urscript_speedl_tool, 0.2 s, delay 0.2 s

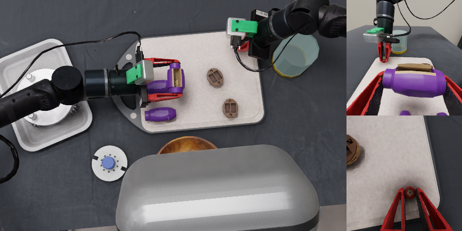R 173 1017 352, -44 90 3, 8 0 100, 16. L 4 927 241, 98 17 10, 10 -1 -100, 68. Camera 1038, 0 99 17, 100 0 0

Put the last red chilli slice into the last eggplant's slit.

speedl(in_tool([0.071, -0.028, -0.089, 0.06, 0.13, 0.41]), a=5) # right
rq_move(230) # right
speedl(in_tool([0.000, 0.000, 0.000, 0.00, 0.00, 0.00]), a=5) # left
rq_move(180) # left
